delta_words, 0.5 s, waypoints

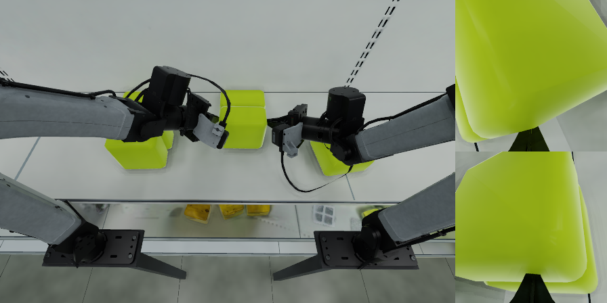R 109 471 385, -82 33 46, -10 -88 46, 0. L -36 464 396, 60 62 51, -38 78 -49, 0. Camera 565, -1 85 53, 100 1 0

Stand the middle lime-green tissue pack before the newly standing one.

R right 14 down 9 away 23 ccw 1 tipleft 1 L left 8 down 10 away 14 tipnear 1 cw 3 tipright 2
